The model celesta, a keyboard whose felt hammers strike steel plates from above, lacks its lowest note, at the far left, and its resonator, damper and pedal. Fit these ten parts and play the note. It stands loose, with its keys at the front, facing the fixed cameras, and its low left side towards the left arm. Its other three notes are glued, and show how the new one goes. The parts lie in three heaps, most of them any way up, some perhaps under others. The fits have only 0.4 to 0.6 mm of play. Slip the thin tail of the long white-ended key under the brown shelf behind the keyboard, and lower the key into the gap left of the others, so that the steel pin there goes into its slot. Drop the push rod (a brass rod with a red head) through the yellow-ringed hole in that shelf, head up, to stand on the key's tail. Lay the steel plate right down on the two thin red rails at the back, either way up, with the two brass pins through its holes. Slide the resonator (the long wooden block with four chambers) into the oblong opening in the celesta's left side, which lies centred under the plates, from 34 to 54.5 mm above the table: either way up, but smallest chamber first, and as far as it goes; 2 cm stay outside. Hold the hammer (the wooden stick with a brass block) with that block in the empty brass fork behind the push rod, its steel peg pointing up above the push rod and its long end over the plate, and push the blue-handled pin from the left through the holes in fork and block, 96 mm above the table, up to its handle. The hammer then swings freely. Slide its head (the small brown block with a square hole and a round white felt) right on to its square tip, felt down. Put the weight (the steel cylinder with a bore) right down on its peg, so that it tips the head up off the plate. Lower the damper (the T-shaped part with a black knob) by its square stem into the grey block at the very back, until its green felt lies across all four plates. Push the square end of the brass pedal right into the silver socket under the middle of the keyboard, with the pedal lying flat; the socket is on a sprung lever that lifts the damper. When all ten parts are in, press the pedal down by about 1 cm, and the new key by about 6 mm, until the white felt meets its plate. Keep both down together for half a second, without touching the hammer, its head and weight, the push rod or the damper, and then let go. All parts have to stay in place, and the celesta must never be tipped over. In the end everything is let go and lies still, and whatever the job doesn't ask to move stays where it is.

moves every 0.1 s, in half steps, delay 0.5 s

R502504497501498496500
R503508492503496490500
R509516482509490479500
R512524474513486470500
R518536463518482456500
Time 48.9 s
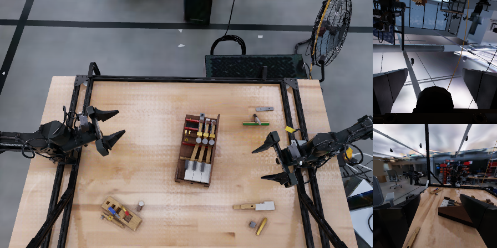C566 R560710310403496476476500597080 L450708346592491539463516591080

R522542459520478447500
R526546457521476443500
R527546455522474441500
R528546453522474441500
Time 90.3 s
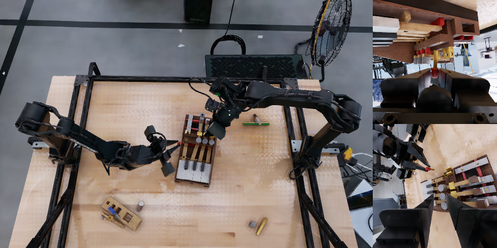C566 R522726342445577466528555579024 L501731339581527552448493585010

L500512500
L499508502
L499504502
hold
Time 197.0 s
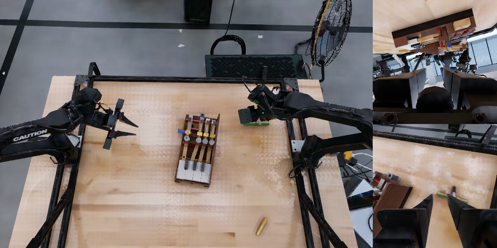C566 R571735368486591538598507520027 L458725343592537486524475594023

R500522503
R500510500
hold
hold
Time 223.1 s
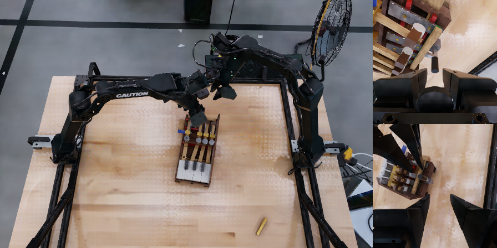C566 R531731381463588471476522595040 L514729369548586517464501593021

R544520390512478491500 L384504447
R543524387513478492500 L386502448499498502500
R543524387512478494500 L389504448
R543524387512478494500 L401502452
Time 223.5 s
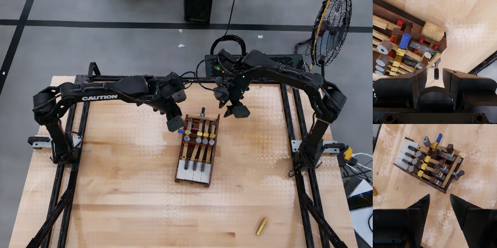C566 R540726359472592473462515591040 L492725360548586516465502594021

R544522390512478491500 L412504461
R544522390512478491500 L431502468
R545522388512478494500 L444502475
R545524388512478494500 L463502482
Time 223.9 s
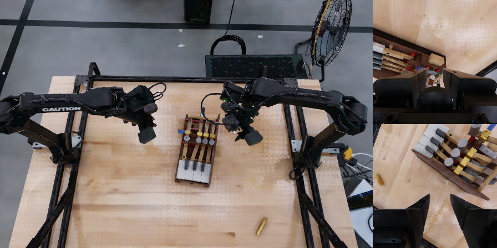C566 R548730337481596478448509585040 L469725349548586516464502593021

R542524389512478494500 L477500490
R541524390513480492500 L490500497
R542524389512478491500 L496500499
R541522390510478493500
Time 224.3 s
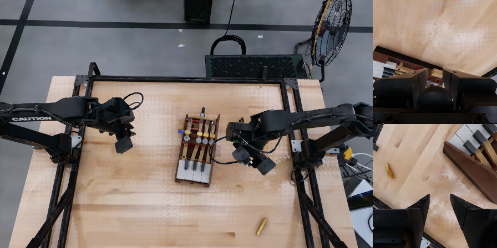C566 R557734314489598484436505577040 L455725342548586516464502593021

R541522393512480494500
R535526411511484496500
R526530429508486496500
R513538462504492495500
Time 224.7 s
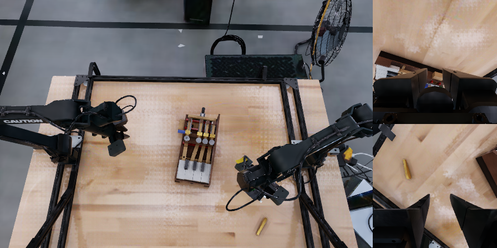C566 R565739292495600492425502567040 L452725341548586516464502593021

R504546485
R500538500
R502524501
R502510501
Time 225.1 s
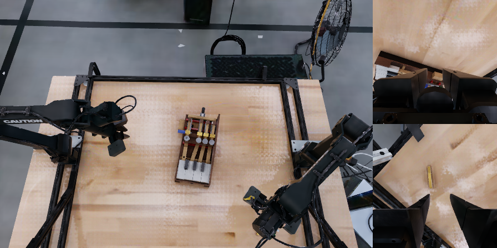C566 R572744274499600499417500556040 L452725341548586516464502593021

R500504500
hold
hold
R501504498
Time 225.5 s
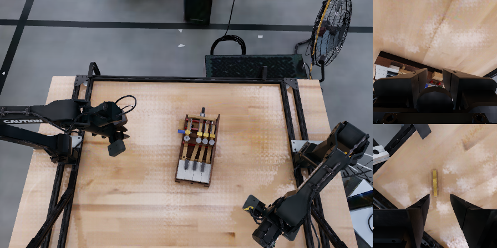C566 R573751273500600499417500555040 L452725341548586516464502593021

R500506500
R502514501
R502520501502498501500
R500528500
R499530502
R495518504500498500500
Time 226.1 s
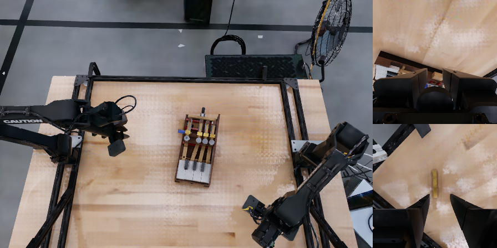C566 R573752272500600499417500555040 L452725341548586516464502593021

R492508507
R491500508
R490496507
R494494505500498500500
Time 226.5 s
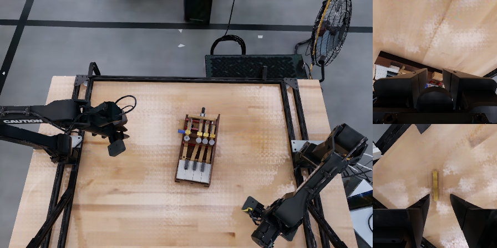C566 R573757272500600500416500555040 L452725341548586517464502593021

R499492504499494502500
R506492502499490502500
R512492504500488500500
R513492500501488498500
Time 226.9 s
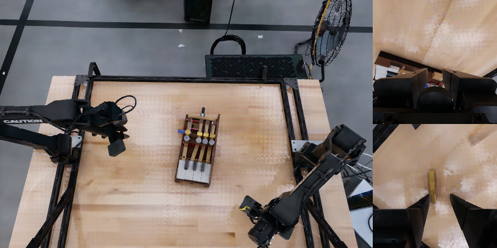C566 R571757274500600500416500554040 L452725341548586517464502593021

R512494501501490498500
R508494499500494500500
R506496502
hold
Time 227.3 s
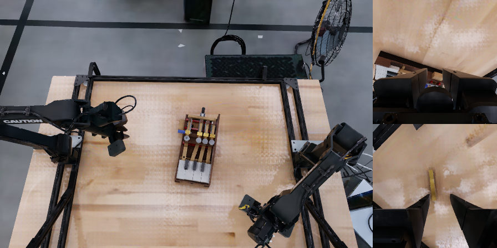C566 R572756274499600499413500549040 L452725341548586517464502593021

hold
hold
hold
R501504498500498500488
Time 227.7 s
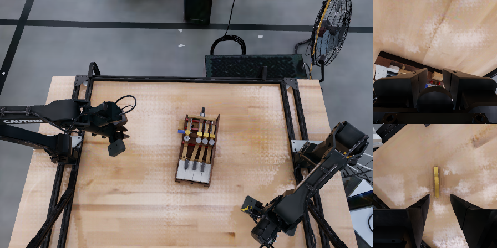C566 R573755274500600499411500545040 L452725341548586517464502593021

R501506496500496500488
R503510492500496500492
R506514489
R503514492500498500500
R502512497
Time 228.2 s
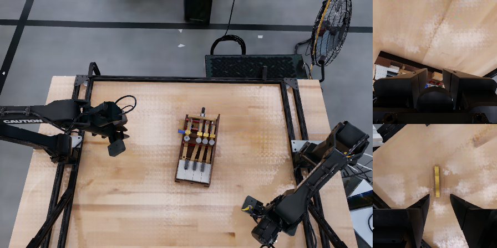C566 R573755274500600500411500545036 L452725341548586517464502593021

R501510498
R501506498
hold
hold
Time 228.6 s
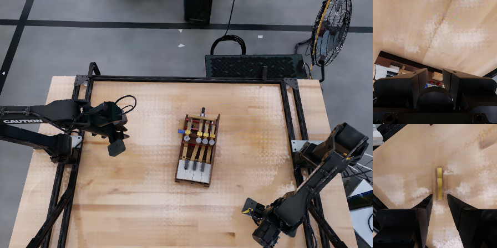C566 R574757273500600499410500543029 L452725341548586517464502593021

hold
hold
R500500500500500500472
R498500499500498500472
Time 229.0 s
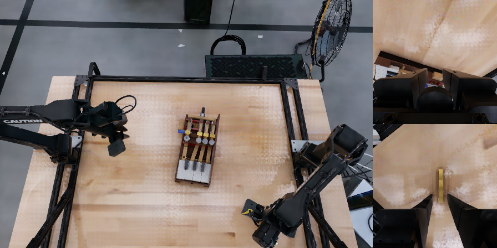C566 R574758273500600499410500543029 L452725341548586517464502593021

R500500500500500500484
R500500500500500500493
R500500500500500500493
R500500500500500500493
hold
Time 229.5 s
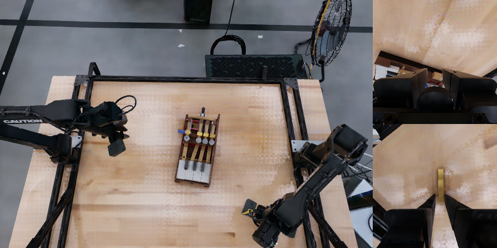C566 R574758273500600499410500543008 L452725341548586517464502593021

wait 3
R500500500496500495493
R498498499494500491493
R499498502491498478493
R497498500486498469493
R493498502479498459493
R493496502475500451493
R496496502476500452493
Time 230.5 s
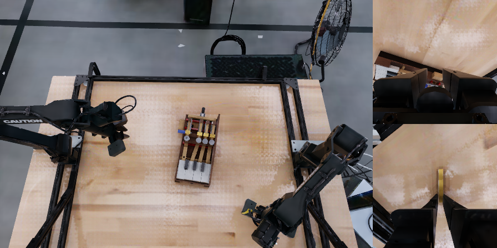C566 R574758273502600498410502543008 L452725341548586517464502593021

R497498500478498456493
R496500499483498467493
R494500501485500473493
R497498500492500481493
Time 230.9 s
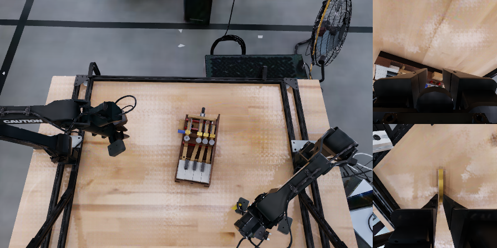C566 R573758273529594485414533540008 L452725341548586517464502593021

R497498500494500488493
hold
hold
hold
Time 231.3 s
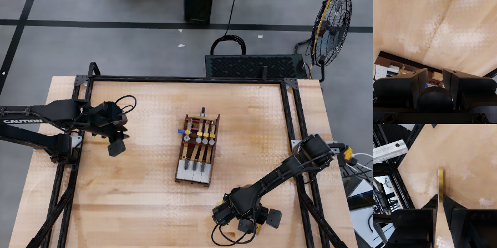C566 R572758273552581474426558534008 L452725341548586517464502593021

hold
R498498499500500500514
R497494500500500500507
R492490504502500501505
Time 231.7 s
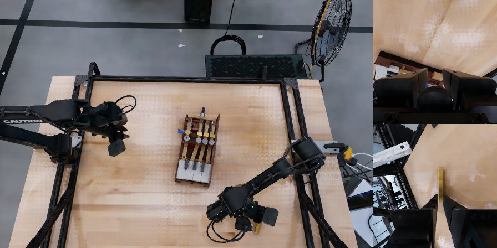C566 R572758273557577472430563533008 L452725341548586517464502593021

R488484506
R491484506506498515500
R494486505511496528500
R500492503519494545500
R505494504525492557500
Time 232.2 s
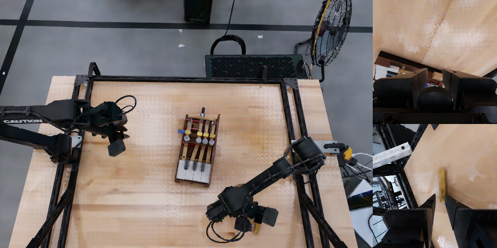C566 R572757273557578472430563533016 L452725341548586517464502593021

R508496503523492555500
R503498502521494549500
R502498501517496538500
R502498501514496531500
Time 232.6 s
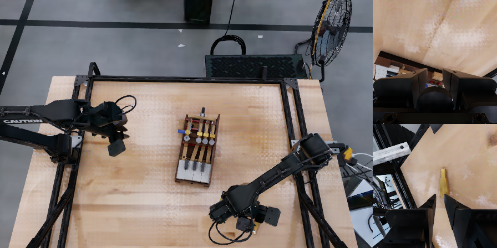C566 R570754275543588479419547534015 L452725341548586517464502593021

R502498501507498520500
R502500501505498514500
hold
hold
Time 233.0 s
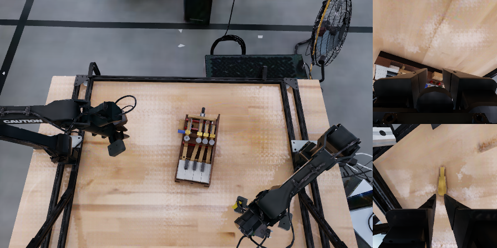C566 R571753275510599496407511534015 L452725341548586517464502593021

hold
hold
hold
hold
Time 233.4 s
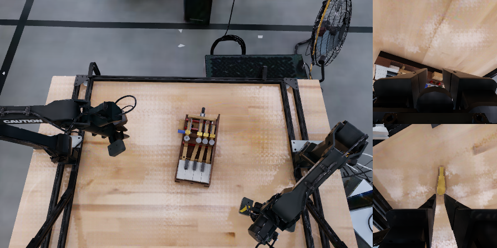C566 R572753275500600500405500532015 L452725341548586517464502593021

R498504499500500500521
R497508500501500498521
R498518499501502498514
R496522499
R497522498
R500522500
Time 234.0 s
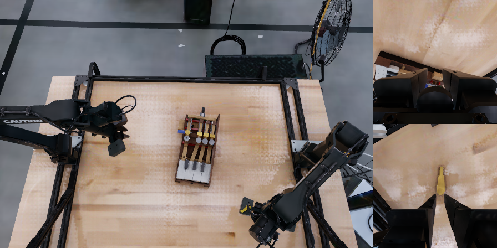C566 R571753275500600499406500533022 L452725341548586517464502593021

R500518500
R500514500
R498508499
R500506500
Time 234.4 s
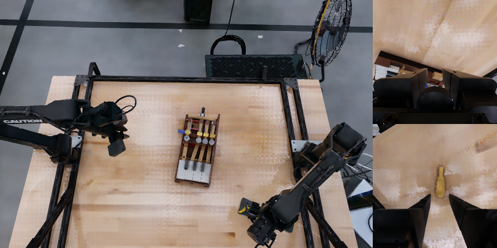C566 R571757275500600500406500534036 L452725341548586517464502593021

hold
hold
hold
hold
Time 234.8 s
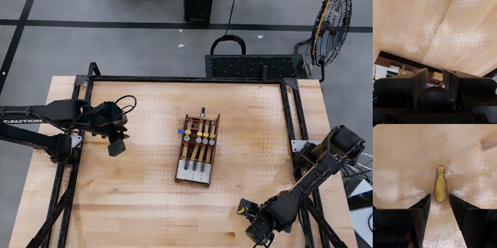C566 R571760275500600500406500534036 L452725341548586517464502593021

R500500500500500500464
R500500500500500500464
R501500498500500500477
R500500500500500500481
R500500500500500500481
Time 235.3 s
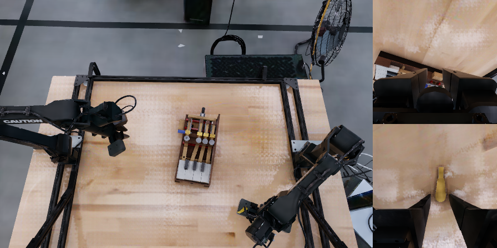C566 R571760275500600500406500534036 L452725341548586517464502593021

R500500500500500500481
hold
hold
hold
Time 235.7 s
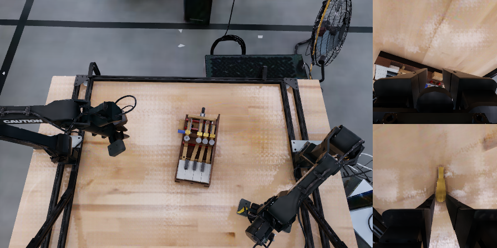C566 R571760275500600500406500534020 L452725341548586517464502593021

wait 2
R500494500
R502488501
R497472500499504502490
R496460499
R473460502497534500490
R452468506498562499490
R432476511498590499490
R426482509497598498490
R423484512497602498490
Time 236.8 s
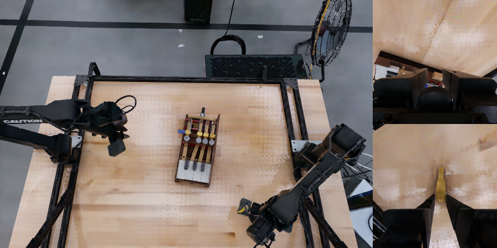C566 R571756275500600500406500535020 L452725341548586517464502593021

R422482511498602499490
R420486512498600499490
R420490512497602500490
R423498512497602498490
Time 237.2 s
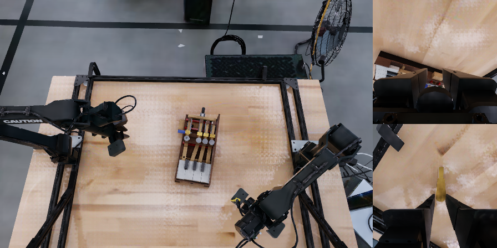C566 R559751277500600500438500579020 L452725341548586517464502593021

R423502512497604498490
R423508512498602499490
R422512511498602499490
R423518512497602498490
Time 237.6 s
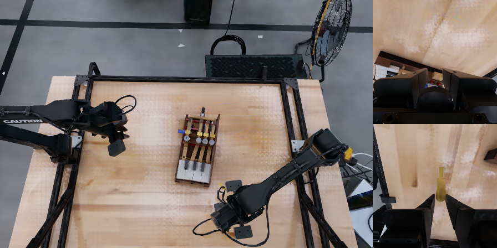C566 R543749279500600499504501600020 L452725341548586517464502593021

R422518513498602499490
R423518512498600499490
R424518510498598499490
R443516515498576499490
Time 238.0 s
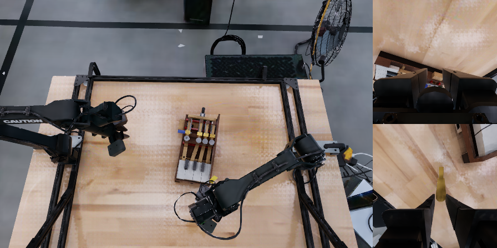C566 R527751281500600499569501572020 L452725341548586517464502593021

R461510518498556499490
R481504518499526502490
R494500518499510502490
R501500516
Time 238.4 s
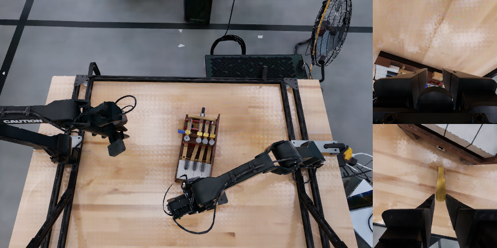C566 R512755284500600500599500510020 L452725341548586517464502593021

R500498510
R501498506
hold
hold
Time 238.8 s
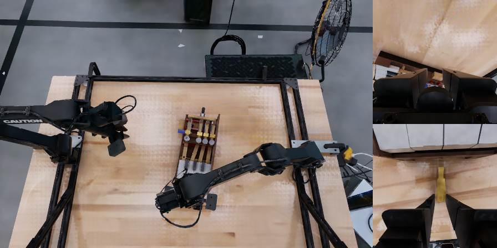C566 R507757287500600500599500485020 L452725341548586517464502593021

hold
hold
hold
R500500500501498498490
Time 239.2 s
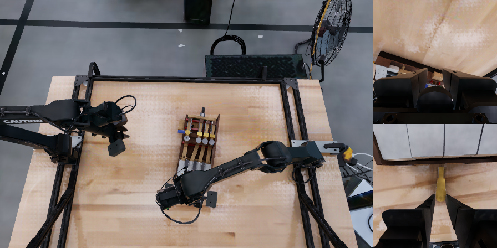C566 R508757289500600499599500485020 L452725341548586517464502593021

R499500502502498497490
hold
hold
hold
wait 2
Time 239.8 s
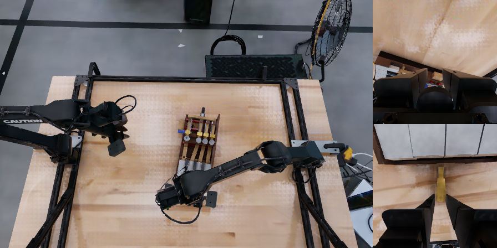C566 R507757289501600500599499486020 L452725341548586517464502593021

R500502503
R500502507
R501502508
R500500507
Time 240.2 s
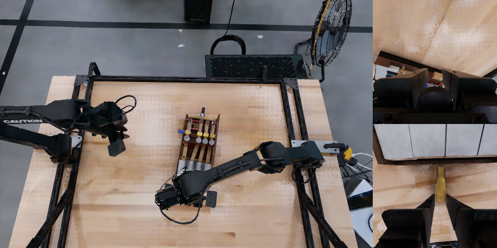C566 R507757289501600500599499486020 L452725341548586517464502593021

R502500507
R501500506
R501500506
R500500503
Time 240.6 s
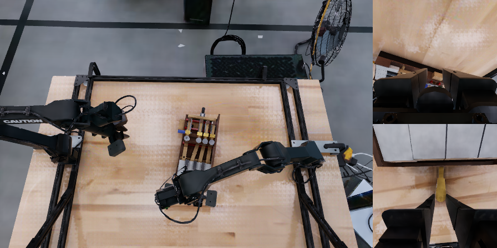C566 R508757290502600500599498486020 L452725341548586517464502593021

R500502503
hold
hold
R501500506
